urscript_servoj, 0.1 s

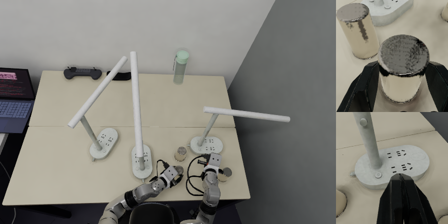R joints -18 -20 -30 -33 32 76 -11, 311 -295 114, 86 -26 -43, -29 -96 -1, 0. L joints -36 10 -48 -12 -36 48 14, 256 -141 63, 51 -74 -45, -82 -57 2, 49. Camera 4 0 1023, 52 -10 -85, -7 -99 8
servoj([-0.3161, -0.3512, -0.5251, -0.5810, 0.5590, 1.3299, -0.1895]) # right
rq_move(255) # right
servoj([-0.6284, 0.1722, -0.8391, -0.2123, -0.6281, 0.8357, 0.2514]) # left
rq_move(103) # left

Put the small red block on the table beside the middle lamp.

servoj([-0.6235, 0.1703, -0.8679, -0.1842, -0.5984, 0.7865, 0.2348]) # left
rq_move(141) # left
